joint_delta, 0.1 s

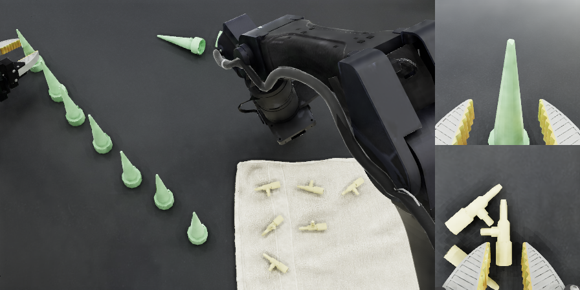R joints 28 131 92 -53 20 95, 396 -133 18, 12 -32 -94, -93 -38 1, 19. L joints 26 146 85 30 60 26, 561 343 49, 73 -63 -25, -65 -76 1, 41. Camera -15 1 716, 48 0 -88, -4 -100 -2

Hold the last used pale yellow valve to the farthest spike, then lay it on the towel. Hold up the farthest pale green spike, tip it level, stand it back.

R500500499500500499499 L490508504507489497501
